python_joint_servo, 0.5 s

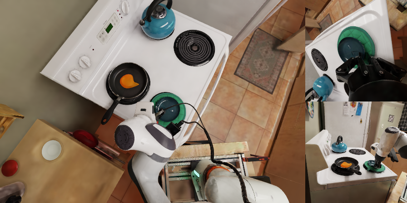R joints -12 -26 65 -150 -3 133 14, 308 262 41, 25 -33 -91, -55 72 -42, 24. Camera 225 300 749, 22 -2 -97, -6 -100 1
arm.servo_j([-0.209, -0.455, 1.140, -2.611, -0.051, 2.330, 0.243])
arm.gripper.move(0.024)

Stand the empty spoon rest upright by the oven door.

arm.servo_j([-0.209, -0.453, 1.140, -2.611, -0.052, 2.332, 0.247])
arm.gripper.move(0.000)
